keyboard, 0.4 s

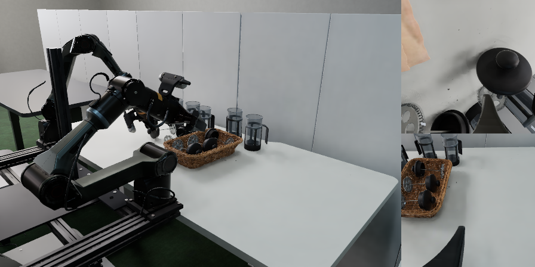R -31 286 851, 58 53 62, 72 2 -70, 98. L -208 475 1374, 16 72 68, -41 -57 71, 43. Camera 558, 0 35 94, 100 -1 0

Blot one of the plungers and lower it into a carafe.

L> a15 f31 w16 x1
